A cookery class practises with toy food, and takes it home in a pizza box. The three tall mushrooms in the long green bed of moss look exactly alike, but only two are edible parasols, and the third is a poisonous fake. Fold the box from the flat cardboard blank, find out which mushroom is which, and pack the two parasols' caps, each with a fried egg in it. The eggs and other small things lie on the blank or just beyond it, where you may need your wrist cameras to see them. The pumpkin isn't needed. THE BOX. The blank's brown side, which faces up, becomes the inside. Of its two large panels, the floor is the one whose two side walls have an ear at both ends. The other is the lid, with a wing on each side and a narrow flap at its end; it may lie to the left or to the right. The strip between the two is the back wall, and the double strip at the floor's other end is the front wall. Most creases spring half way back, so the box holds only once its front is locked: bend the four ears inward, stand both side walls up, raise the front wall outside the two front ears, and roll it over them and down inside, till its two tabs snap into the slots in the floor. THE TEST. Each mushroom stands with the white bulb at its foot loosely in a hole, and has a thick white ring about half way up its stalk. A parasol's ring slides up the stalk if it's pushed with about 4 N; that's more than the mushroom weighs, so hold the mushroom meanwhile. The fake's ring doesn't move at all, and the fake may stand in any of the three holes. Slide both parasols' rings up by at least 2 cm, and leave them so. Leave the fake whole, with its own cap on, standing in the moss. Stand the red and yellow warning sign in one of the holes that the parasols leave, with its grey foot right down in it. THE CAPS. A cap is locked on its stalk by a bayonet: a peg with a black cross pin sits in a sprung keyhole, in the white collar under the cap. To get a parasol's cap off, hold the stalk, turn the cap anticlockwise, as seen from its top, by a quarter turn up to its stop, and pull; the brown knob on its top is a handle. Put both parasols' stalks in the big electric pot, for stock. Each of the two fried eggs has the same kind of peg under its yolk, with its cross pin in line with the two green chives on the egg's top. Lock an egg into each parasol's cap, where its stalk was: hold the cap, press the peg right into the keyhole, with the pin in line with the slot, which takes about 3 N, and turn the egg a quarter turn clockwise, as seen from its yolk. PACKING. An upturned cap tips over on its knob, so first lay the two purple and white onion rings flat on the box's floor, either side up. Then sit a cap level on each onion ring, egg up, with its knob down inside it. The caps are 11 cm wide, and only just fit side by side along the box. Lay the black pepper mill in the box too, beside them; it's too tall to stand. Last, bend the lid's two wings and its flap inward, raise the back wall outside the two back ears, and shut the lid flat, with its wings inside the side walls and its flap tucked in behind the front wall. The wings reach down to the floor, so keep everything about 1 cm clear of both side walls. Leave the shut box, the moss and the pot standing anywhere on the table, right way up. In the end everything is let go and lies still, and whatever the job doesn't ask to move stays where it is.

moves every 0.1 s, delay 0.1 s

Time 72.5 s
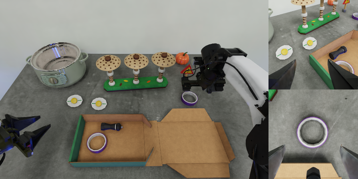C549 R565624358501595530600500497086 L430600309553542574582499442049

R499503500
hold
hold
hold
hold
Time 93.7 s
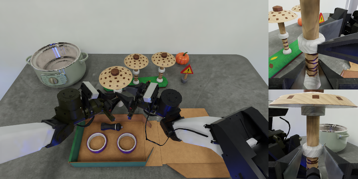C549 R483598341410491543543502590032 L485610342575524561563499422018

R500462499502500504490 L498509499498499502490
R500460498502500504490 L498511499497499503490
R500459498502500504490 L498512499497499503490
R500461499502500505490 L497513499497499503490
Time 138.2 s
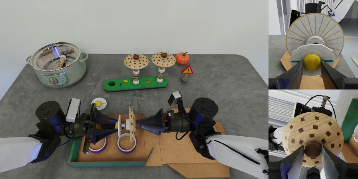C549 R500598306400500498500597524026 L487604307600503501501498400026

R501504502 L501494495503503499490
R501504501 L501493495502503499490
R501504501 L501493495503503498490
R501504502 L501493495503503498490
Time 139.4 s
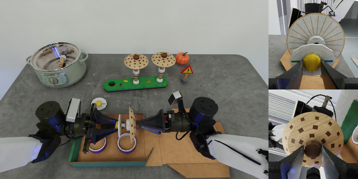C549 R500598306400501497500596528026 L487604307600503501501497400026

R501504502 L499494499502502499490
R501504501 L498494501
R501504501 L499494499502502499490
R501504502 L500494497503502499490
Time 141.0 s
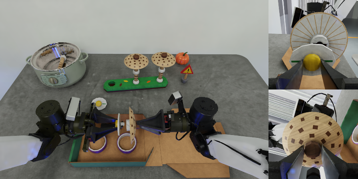C549 R500598306400501497500596527026 L486605309600503502502496400026

R502504502 L501492495503503499490
R502507504498502500490 L501492495503503498490
R502507504 L501492495503503498490
R501504503 L500492495503503498490
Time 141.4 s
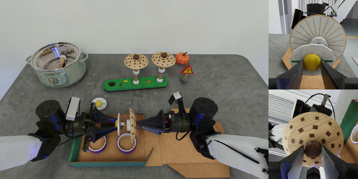C549 R500600306400501498500596526026 L486604309600503502502497400026

R501501503 L500493495503503499490
R501502502 L501494495503503499490
R501502502 L501494495502503499490
R500502502 L501493495503503499490
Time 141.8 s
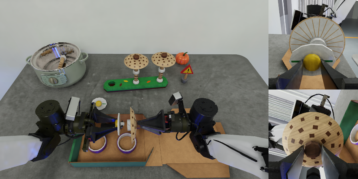C549 R501600306400500498500596527026 L486604309600503502502496400026

R500502502 L501493495503503499490
R500502502 L501493495503503499490
R501502501 L501492495503503498490
R501501501 L501492495503503498490
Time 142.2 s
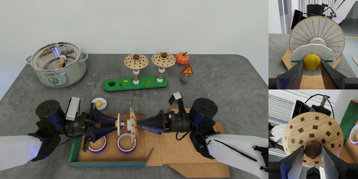C549 R501600306400500498500596527026 L486604309600503502502497400026

R500501502 L501492495503503499490
R500501502 L501493495503503499490
R500501502 L501493495502503499490
R500502501 L501493495503503499490
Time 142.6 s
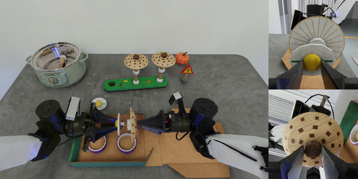C549 R501599307400500498500596527026 L486604309600503502502496400026

R500502501 L501493495503503499490
R501502501 L501493495503503498490
R500501502 L501492495503503498490
R500501502 L501492495503503498490
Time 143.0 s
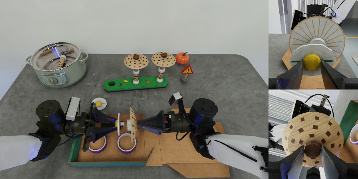C549 R501600306400500498500596527026 L486604309600503502502497400026

L501493495503503499490
R501502501 L501493495503503499490
R500502501 L501493494502503499490
L501492495503503499490
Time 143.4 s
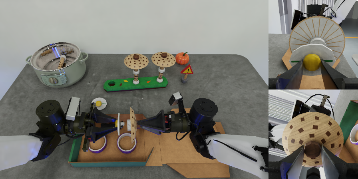C549 R501600306400500498500596527026 L486604309600503502502496400026

L501492495503503499490
L501493495503503499490
L501493495503503498490
L501492495503503498490
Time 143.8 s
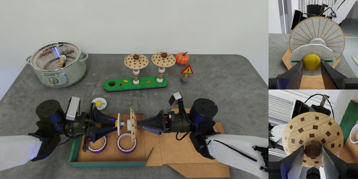C549 R501600306400501498500596526026 L486604309600503502502496400026

L501492495503503498490
L500493494503503499490
L501493494503503499490
L501494494502503499490
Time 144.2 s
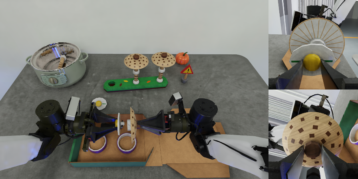C549 R501600307400501499500597526026 L486604309600503502502497400026

L501494495502503499490
L501494495503503499490
L503491492506502499490
L505488490510500500490
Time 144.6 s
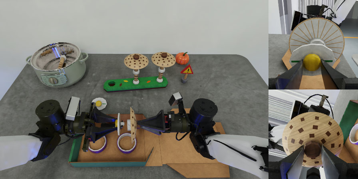C549 R501600307400501499500597526026 L486604308600503502502497400026

L505489492509500500490
L503493495506501500490
L501495496503502499490
L501494496503502499490
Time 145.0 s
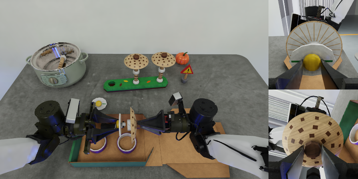C549 R501600307400501499500597526026 L487603307600504504504503400026

L501493496503503499490
L501493496503502499490
L501493495503503499490
L501493495503503498490
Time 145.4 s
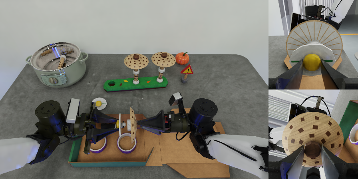C549 R501600307400501499500597526026 L487603307600504504504503400026

L501493495503502498490
L501492495503502498490
L501493496503503499490
L501492496502503499490
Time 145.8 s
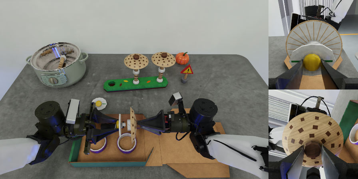C549 R501600307400501499500597526026 L487603307600504504504504400026

L501492495502503499490
L501492495503503498490
L501492495503502498490
L501492495503502498490
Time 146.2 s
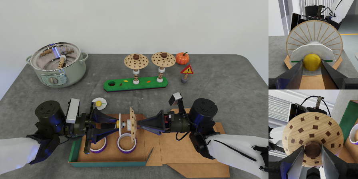C549 R501600307400501499500597526026 L487603307600504504504503400026

L501493495503503499490
L501492496503503499490
L501493496502503499490
L501492495503503498490
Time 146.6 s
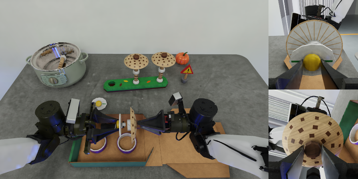C549 R501600307400501499500597526026 L487603307600504504504503400027

L501492495503503498490
L501492495503503499490
L501493495502503499490
L501493495502503499490
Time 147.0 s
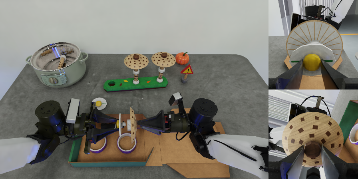C549 R501600307400501499500597526026 L487603307600504504504503400026

L501492495503502498490
L501492495503503498490
L501492495503503498490
L501493495503503499490
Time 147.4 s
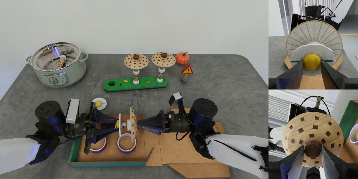C549 R501600307400501499500597526026 L487603307600504504504504400026

L501492495503503499490
L501493495502503499490
L501492495503502498490
L501492495503503498490
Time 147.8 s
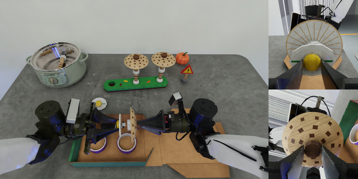C549 R501600307400501499500597526026 L487603307600504504504503400026

L501492496503503498490
L501493496502503499490
L501492495503503499490
L501492495503503499490
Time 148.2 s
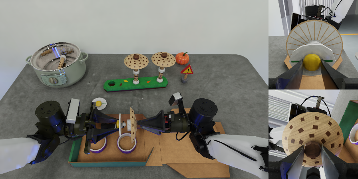C549 R501600307400501499500597526026 L487603307600504504504503400026

L501492495503503498490
L501492495503502498490
L501492495503503498490
L501493495502503499490
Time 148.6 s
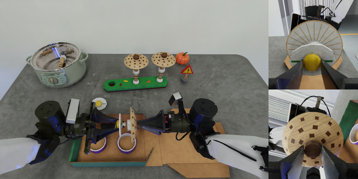C549 R501600307400501499500597526026 L487603307600504504504504400027

L501493495503503499490
L501493495503503499490
L501492495503503498490
L501492495503503498490
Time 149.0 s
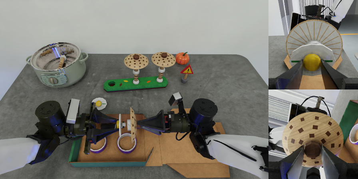C549 R501600307400501499500597526026 L487603307600504504504503400027

L501492495503503498490
L501492495502503499490
L501493495502503499490
L502491493502503499490
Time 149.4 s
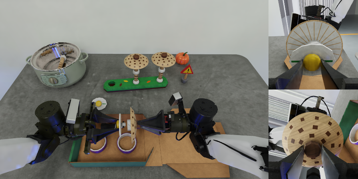C549 R501600307400501499500597526026 L487603307600504504504503400027

L503488491503503498490
L503489492503502498490
L502492494502502499490
L502492496502502499490
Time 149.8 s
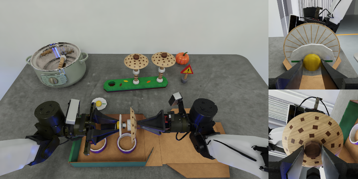C549 R501600307400501499500597526026 L487602306600504504504504400027

L502493495502502499490
L502492496503502499490
L501492496503502499490
L501493496503502498490
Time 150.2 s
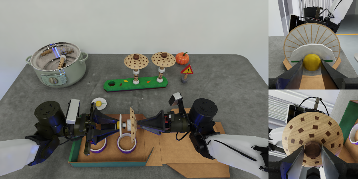C549 R501600307400501499500597526026 L488602306600504504504503400027

L501493496503502498490
L501493496503502498490
L501493496502502499490
L501493496502502499490
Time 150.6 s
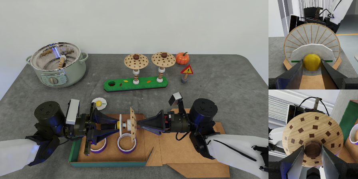C549 R501600307400501499500597526026 L488602306600504504504504400027

L501493496502502499490
L501493496503502499490
L501492496503502499490
L505492496503502498490
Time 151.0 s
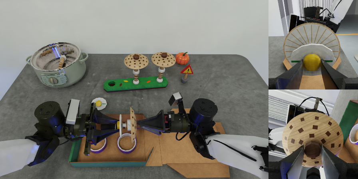C549 R501600307400501499500597526026 L488602306600504504504503400027

L508492496503502498490
L510492496503503498490
L510491497503502499490
L510492496502502499490
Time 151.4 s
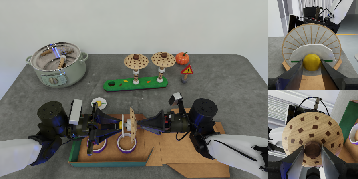C549 R501600307400501499500597526026 L490602306600504504504504400026

L510492496502502499490
L507492496502503498490
L505493495502503498490
L503492495503503498490
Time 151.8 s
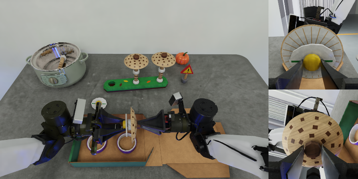C549 R501600307400501499500597526026 L492602307600504504504504400026

L503492494503503498490
L503492494503503498490
L503492494503503498490
L503492494502503499490
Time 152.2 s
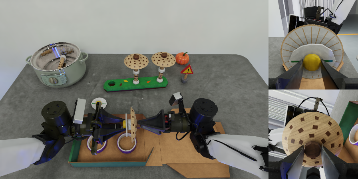C549 R501600307400501499500597526026 L492602307600504504504504400026

L503492494502503499490
L503493494502503499490
L503492494503503498490
L503492494503503498490
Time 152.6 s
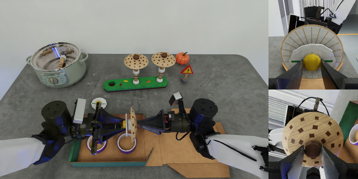C549 R501600307400501499500597526026 L492602307600504504504503400026

L503492494503503498490
L503492494503503498490
L511492494503503498490
L518492494503503498490
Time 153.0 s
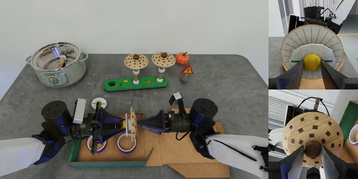C549 R501600307400501499501597526026 L492602307600504504504504400026

L522492494502503499490
R497499498 L526491492502503499490
R494499496 L522491490502504498490
R492499494 L519491488503505498490
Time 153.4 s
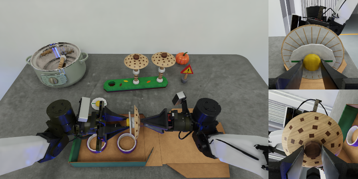C549 R503600309400501503501597525026 L495602309600505506506504400026

R490499493495496500490 L517491486508505498490
R490499492490496500490 L516491486513505499490
R489499492480496500490 L516491486522505499490
R489499492473496499490 L516491485529505499490
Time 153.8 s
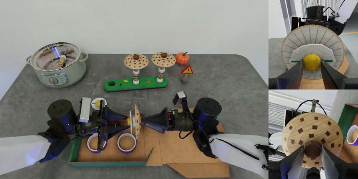C549 R504600310400501503501599516026 L495602309600504507506513401026

R490500493468496499490 L516491486535505499490
R490500493466496500490 L516491485538506499490
R490500492465496500490 L516491485538506499490
R490500492465496500490 L515491485538506499490
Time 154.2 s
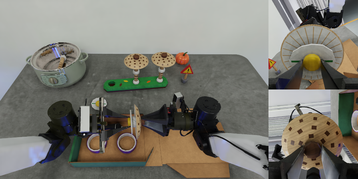C549 R504601311400502504501597477026 L496602310600504509506550414026

R490500490468495500490 L515490484535506499490
R490499489471494500490 L515490483532507499490
R490499489481494500490 L515490483521507498490
R489499488490494501490 L515490482512507498490
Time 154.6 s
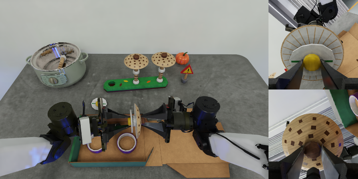C549 R504601312400503504500585447026 L496603311599503511505575434026

R489498488496494501490 L504490482507508498490
R489498488498494501490 L493490482506508498490
R490498489498494500490 L486490482505508498490
R495499493498496500490 L483491486505507498490
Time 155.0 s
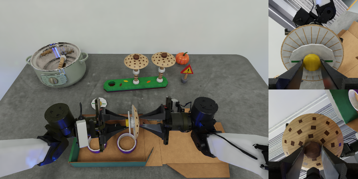C549 R501601309400502500501584446026 L493602308600502509504576436026

R500500496498498500490 L489492490505505498490
R504500499 L495492491504505498490
R506500501 L498492493503504498490
R506500502 L498492494503504499490
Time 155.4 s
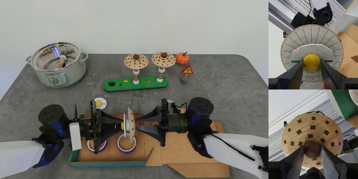C549 R499601308400502498503584445026 L491602307600502507503577437026

R506500502 L498492494504504499490
R505500502 L498493494503503499490
R505501502 L498493494503503498490
R505501503 L498493495503503498490
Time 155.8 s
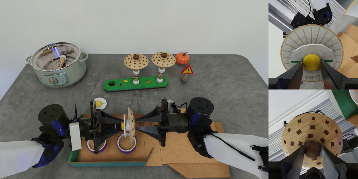C549 R499600307400502497503584445025 L491602306600502506503578437026

R505500503 L498493495503503498490
R505500503 L498493495503503499490
R505501503 L498493495503503499490
R505501503 L497493495502503499490
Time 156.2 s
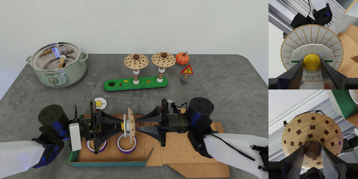C549 R499600307400502497503584445025 L491602306600502506503578437026

R505501504 L497493495502503499490
R505500504 L498493495502503499490
R505501504 L498493495503503499490
R505501504 L498493495503503499490
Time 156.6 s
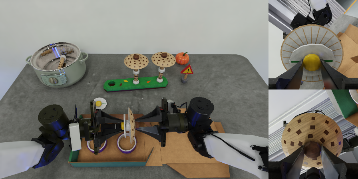C549 R499600307400502496503584445025 L491601306600502506503578437026

R505501504 L498493495503503498490
R505501504499502499521 L497494496502503498490
R505501504499502500521 L498493496503503498490
R505501504499502500517 L498493495503503499490
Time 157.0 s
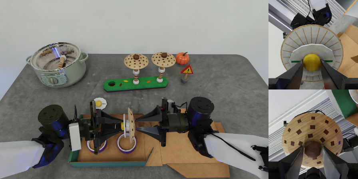C549 R500600308400502498503583444043 L490602307600502507503578437026

L501492494503503499490
L501492494503503499490
L501492494502503498490
L501492494502503498490
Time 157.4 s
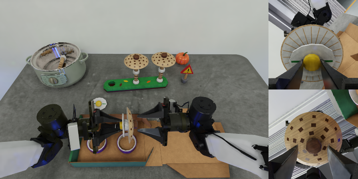C549 R501600308400502498502583445045 L490602307600502507503578437026

R515501502499505499500 L501492494503503498490
R530501502500509500500 L501492494503503499490
R533497505507511499500 L507495505495501501490
R529493507514511498500 L514497515488499502490
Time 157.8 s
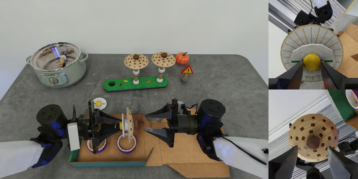C549 R509601309400502508498583445045 L490602308600503507502577436026

R522491510522512495500 L521501525479495505490
R518493513527513492500 L525504529474492508490
R516494514529513489500 L526508529471491510490
R517495513530514488500 L525511526470491510490
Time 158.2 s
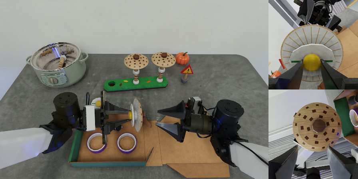C549 R517597313403506524499596473045 L499605320598516515504555416026

R518497511530513485500 L523512520471490511490
R519497510530512484500 L522510516472489512490
R520498508529511481500 L519509511473489513490
R520499506528510480500 L516510508474488514490
